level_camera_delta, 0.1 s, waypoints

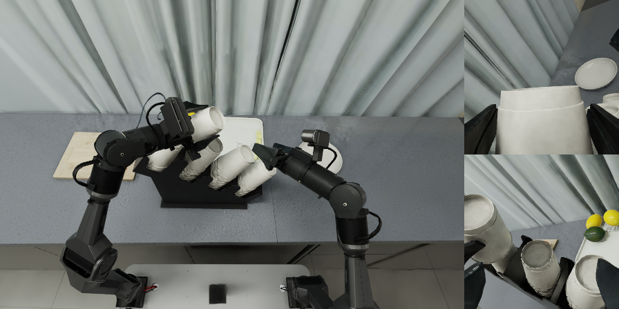R 102 489 352, -67 23 71, 67 61 43, 84. L -46 446 394, 76 28 58, 38 53 -75, 68. Camera 883, 2 83 56, 100 -3 0

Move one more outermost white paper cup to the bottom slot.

R471428508507502508499 L557483487509498500496
